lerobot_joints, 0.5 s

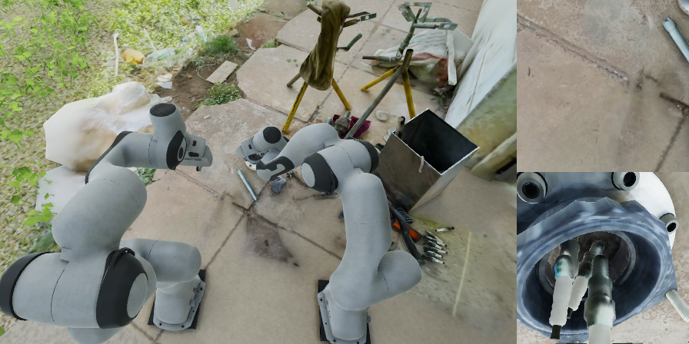R joints 23 45 6 -103 -30 178 -112, 621 81 100, 44 28 -86, -53 85 0, 12. L joints -1 -38 0 -158 -1 120 44, 333 299 324, 1 -1 -100, 2 -100 1, 78. Camera -196 8 1134, 55 3 -83, 8 -100 1
{"right_j1.pos": 22.7, "right_j2.pos": 44.7, "right_j3.pos": 6.1, "right_j4.pos": -103.1, "right_j5.pos": -29.8, "right_j6.pos": 178.3, "right_j7.pos": -111.7, "right_grip.pos": 16, "left_j1.pos": -0.5, "left_j2.pos": -38.2, "left_j3.pos": 0.0, "left_j4.pos": -157.7, "left_j5.pos": -0.9, "left_j6.pos": 119.9, "left_j7.pos": 44.0, "left_grip.pos": 100}

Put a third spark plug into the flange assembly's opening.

{"right_j1.pos": 24.5, "right_j2.pos": 46.0, "right_j3.pos": 3.7, "right_j4.pos": -103.4, "right_j5.pos": -30.0, "right_j6.pos": 180.7, "right_j7.pos": -110.5, "right_grip.pos": 7, "left_j1.pos": -0.5, "left_j2.pos": -38.2, "left_j3.pos": 0.0, "left_j4.pos": -157.7, "left_j5.pos": -0.9, "left_j6.pos": 119.9, "left_j7.pos": 44.0, "left_grip.pos": 100}
